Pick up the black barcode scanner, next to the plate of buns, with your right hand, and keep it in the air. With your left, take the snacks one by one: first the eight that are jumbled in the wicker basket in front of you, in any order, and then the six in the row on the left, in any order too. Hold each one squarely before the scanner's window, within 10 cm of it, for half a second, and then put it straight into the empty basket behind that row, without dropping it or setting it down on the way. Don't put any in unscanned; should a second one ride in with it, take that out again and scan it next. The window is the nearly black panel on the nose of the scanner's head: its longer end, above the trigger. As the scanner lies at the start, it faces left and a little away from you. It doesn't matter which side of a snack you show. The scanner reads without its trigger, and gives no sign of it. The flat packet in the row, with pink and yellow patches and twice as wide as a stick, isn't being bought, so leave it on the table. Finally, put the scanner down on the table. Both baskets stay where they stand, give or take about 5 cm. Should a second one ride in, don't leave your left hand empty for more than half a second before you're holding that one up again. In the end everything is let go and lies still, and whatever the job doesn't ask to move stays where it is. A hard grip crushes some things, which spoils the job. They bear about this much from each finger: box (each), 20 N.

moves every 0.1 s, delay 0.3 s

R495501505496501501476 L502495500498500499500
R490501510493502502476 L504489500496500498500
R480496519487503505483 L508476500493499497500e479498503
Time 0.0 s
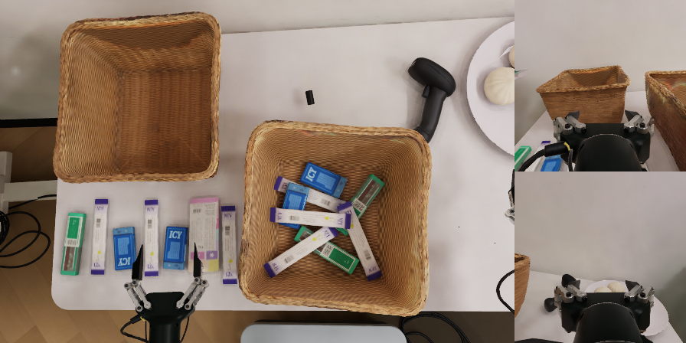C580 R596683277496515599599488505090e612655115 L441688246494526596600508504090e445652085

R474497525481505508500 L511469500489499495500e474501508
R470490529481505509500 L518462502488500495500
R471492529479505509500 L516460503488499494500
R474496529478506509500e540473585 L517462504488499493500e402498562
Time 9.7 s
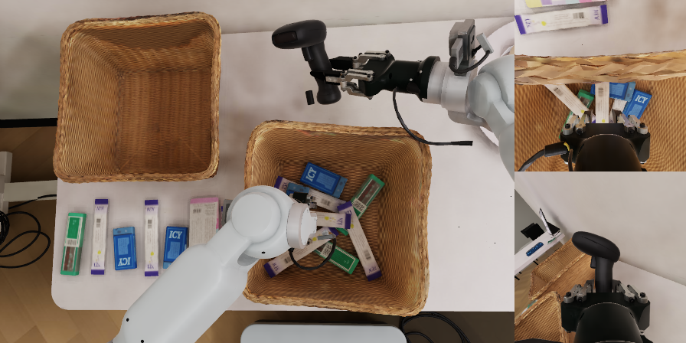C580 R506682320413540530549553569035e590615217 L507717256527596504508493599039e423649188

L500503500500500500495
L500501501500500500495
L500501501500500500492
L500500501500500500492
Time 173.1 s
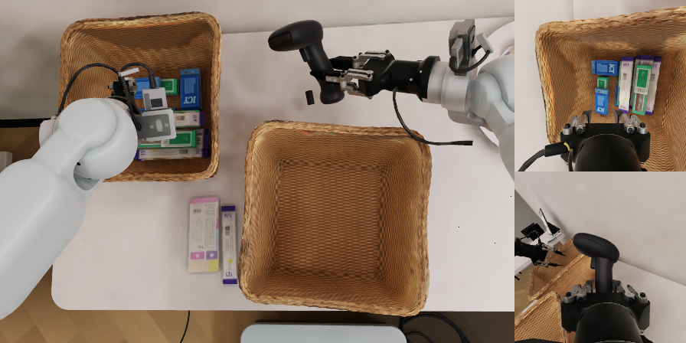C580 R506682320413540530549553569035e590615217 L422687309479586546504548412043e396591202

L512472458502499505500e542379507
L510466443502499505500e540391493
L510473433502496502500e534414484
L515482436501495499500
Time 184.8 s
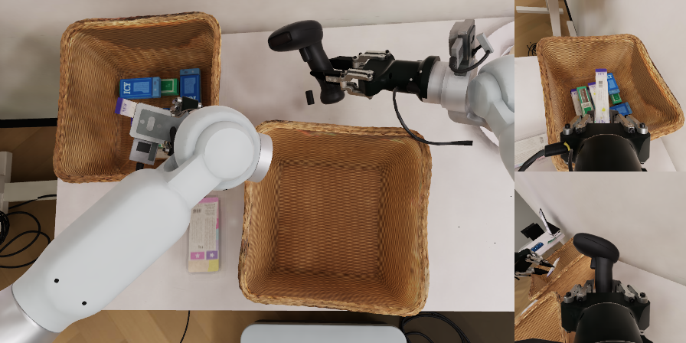C580 R506682320413540530549553569035e590615217 L444683298458584534528477593028e411607211

L475539496493490503500
L486536495496495501500
L493528496
L498517498
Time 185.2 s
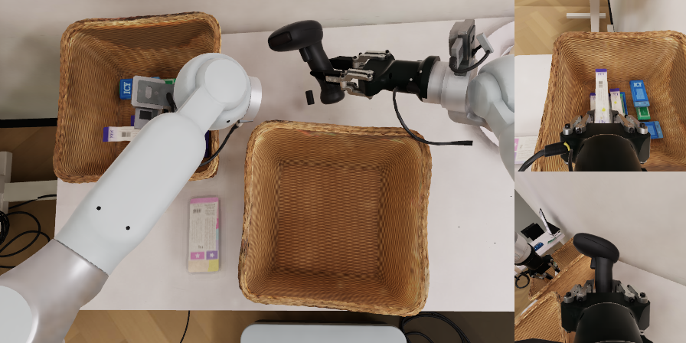C580 R506682320413540530549553569035e590615217 L433697296449586504503498600028e427604219

L500510497e502512497
L500505498500500500514e501509497
L502506496499499499511
L500504498499500500507
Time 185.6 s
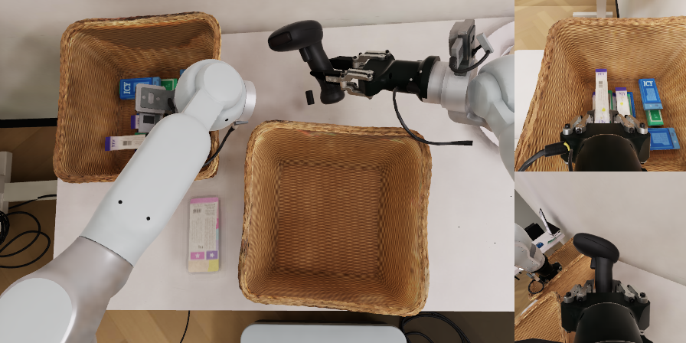C580 R506682320413540530549553569035e590615217 L429708295448585499499501600028e433611219

L500503498
L501502498
L500502498
L500502498
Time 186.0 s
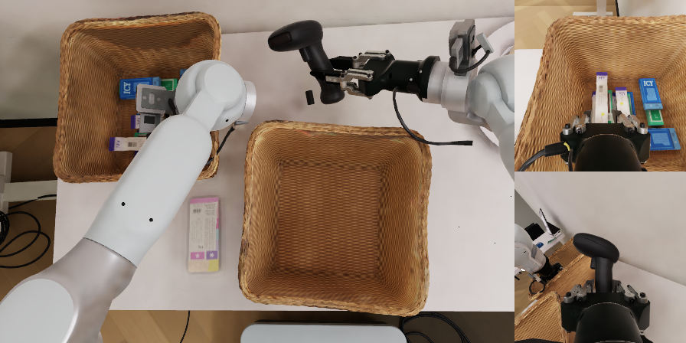C580 R506682320413540530549553569035e590615217 L429708295448586499499501600039e433612219

L500502498
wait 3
R507500499498502499490 L500494499
R514500499497504497490 L500487499
R531499500496508494490 L499470499502503500500
R543498500494512492490 L499457498502505500500
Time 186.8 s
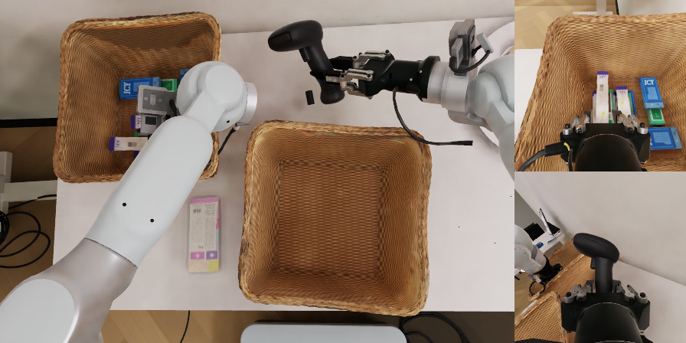C580 R506683320414540530549553569035e591614217 L430709294448586498499502600039e432612219

R550499498491516489490 L499452496503513501500
R551500498490518487490 L499450496505521503500
R547500497490518487490 L502460491505525501500
R544502497490519487490 L505466491506528501500
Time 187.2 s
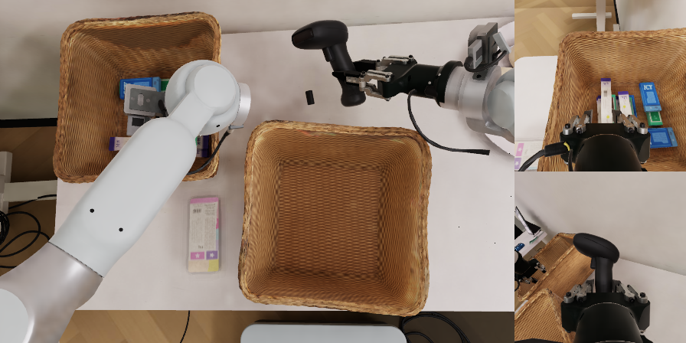C580 R519685320424553538564553555035e603609213 L429697292449586502504501600039e423603217

R542505496490519487490 L504470489506528501500
R540508496489519487490 L504472487505528501500
R539513494489519486490 L504474486505527501500
R537517493490518486490 L503476484505527501500
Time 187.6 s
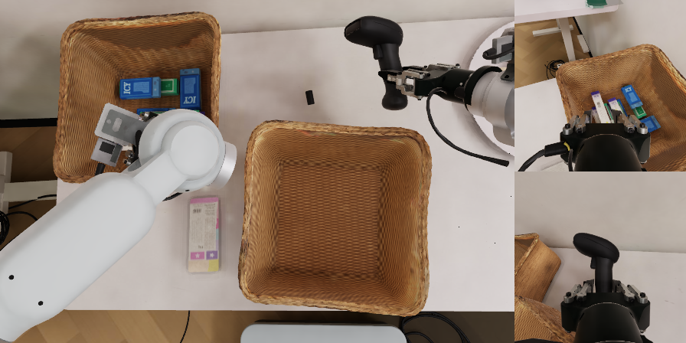C580 R539689319450573546587543525035e615604208 L427682288451583526538494592039e403592208

R529526488490516488490e489496509 L503479481505527501500e463483453
R525533486491515489490e486500510 L501480478506527501500e464486446
R521540487494510491490 L501482475506527501500
R513543489496506495490 L500484471505526501500
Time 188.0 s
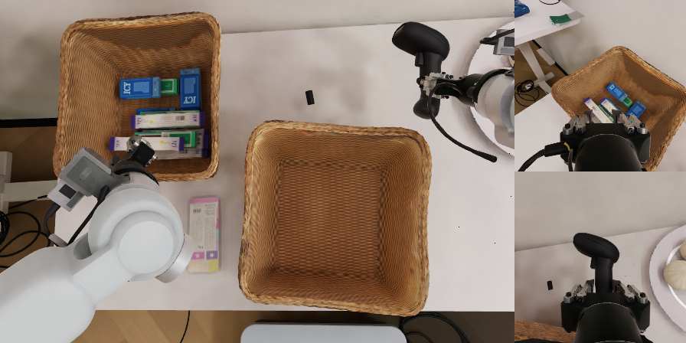C580 R557696316480588543596526492035e615603208 L427672283464579549571489569039e387585191

R508543490497503497490 L500485469504525501500
R505539493 L499485468504523501500
R501529496 L499489474504516501500
R501522497 L499492481503509500500
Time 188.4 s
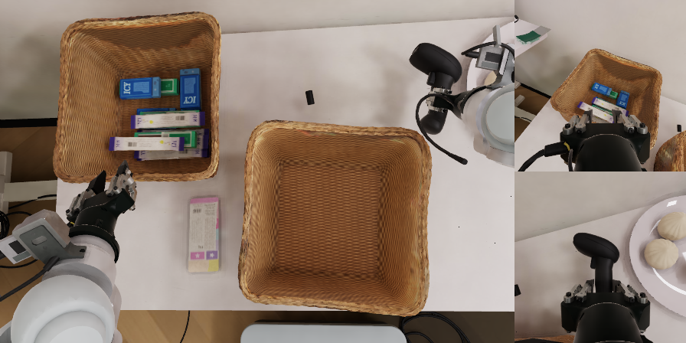C580 R564711312494592538596515477035e610606211 L426665272486574565593487535039e374582166

R500512499 L501495491501505499500
R501507500 L500497499
R501505499e496497503 L501497502
R501504498e497496503 L500497502
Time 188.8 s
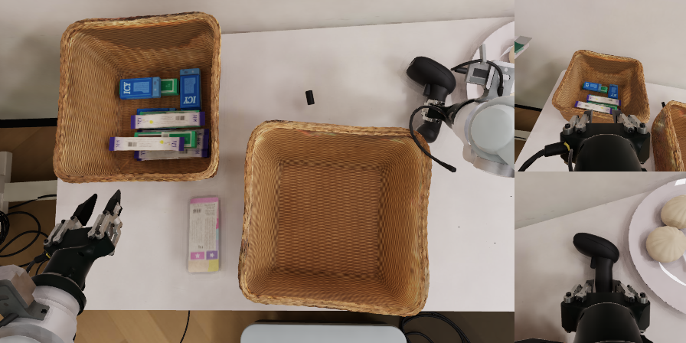C580 R565721311495593538596515477035e607610211 L425662263499572570598487514039e369583145

R502503498 L500497502
R502502499 L500498502
R501502499 L500498501
R501502499
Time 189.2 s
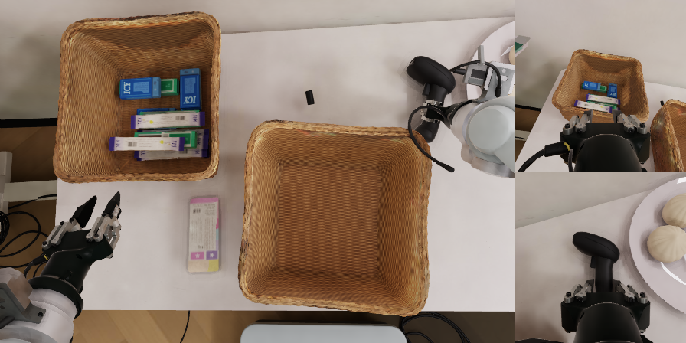C580 R565722311495592538596515477035e606610212 L425662262500572570598487513039e369583144

R501501499
hold
hold
hold
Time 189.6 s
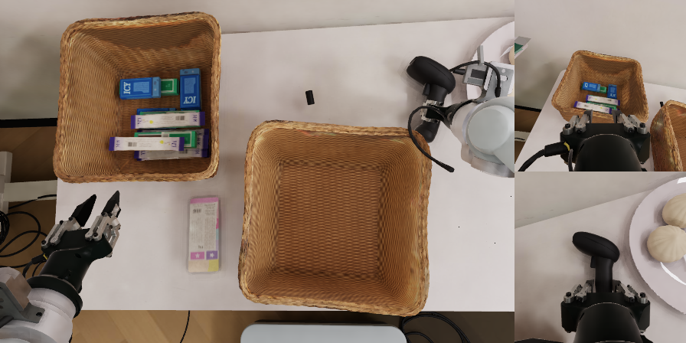C580 R565722311495593538596515477035e606610212 L425661263500571570598487513039e369583144

R501501499500500500528
R501501499500500500528
R500500499500500500524
R500500500500500500508
hold
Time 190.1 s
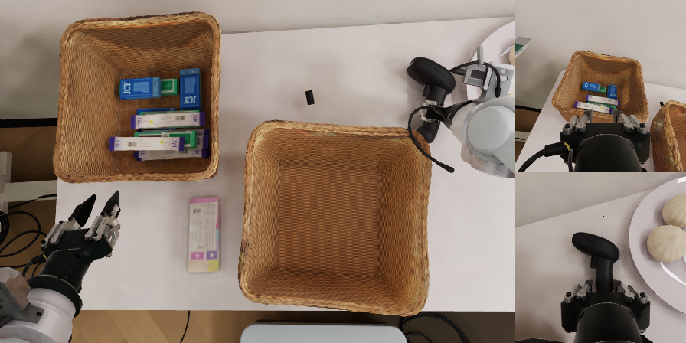C580 R565722311495593537596514477046e606610212 L425661263500571570598487513039e369583143

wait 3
R500495499
R500491497
R501476492
R502464489
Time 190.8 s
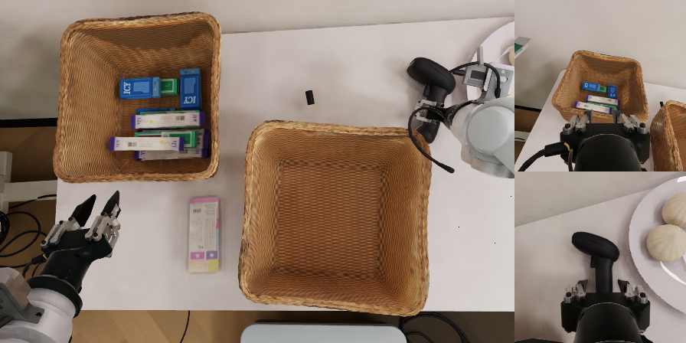C580 R565723311495593537596514477062e606610212 L425661263500571570598487513039e369583143

R507450485
R511443480
R518443479
R522446478
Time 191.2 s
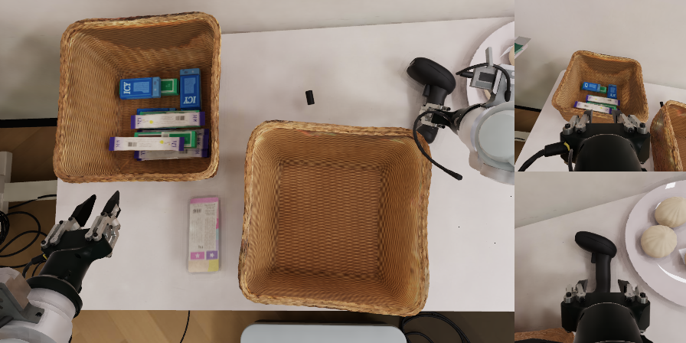C580 R566713305496593536596514477062e613605209 L425661263500571570598487513039e369583143

R521461483
R515473490
R507487495
R502494499
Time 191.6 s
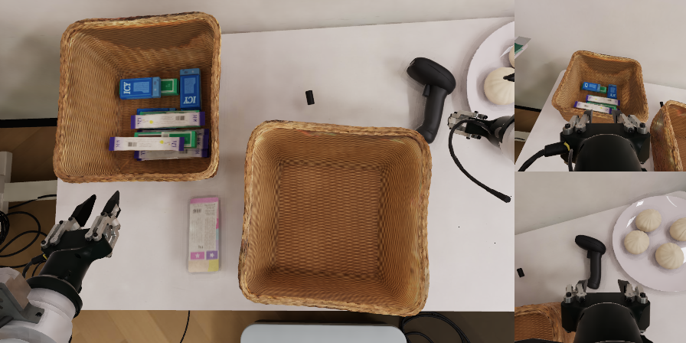C580 R572693296495593537596514477062e626595200 L425661263500571570598487513039e369583143

hold
hold
hold
hold
